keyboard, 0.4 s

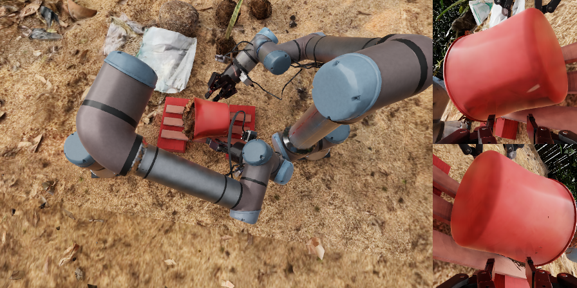R -28 869 436, -69 52 -51, -64 -76 9, 42. L -20 871 253, -72 51 47, 63 76 14, 42. Camera 978, -1 96 27, 100 1 0

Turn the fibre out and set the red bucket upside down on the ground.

R> s4 x1 L> w4 x1
